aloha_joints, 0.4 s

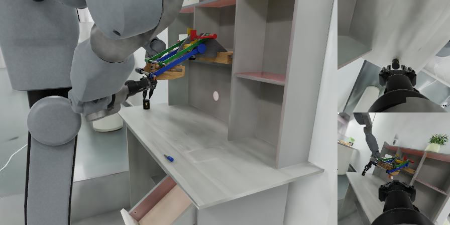R joints -12 27 -101 130 9 12 65, 328 -61 262, 82 57 -1, 53 -76 37, 0. L joints 149 48 -55 -59 -53 31 50, 490 519 67, -13 21 -97, -85 -52 0, 48. Camera 25 -881 410, 38 88 -28, 92 -40 0
[2.597, 0.832, -0.961, -1.032, -0.933, 0.542, 0.877, 0.47, -0.207, 0.470, -1.762, 2.266, 0.165, 0.205, 1.130, 0.00]

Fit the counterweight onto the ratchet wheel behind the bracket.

[2.676, 0.848, -0.984, -0.952, -0.980, 0.561, 0.878, 0.48, -0.207, 0.470, -1.762, 2.266, 0.165, 0.205, 1.130, 0.00]
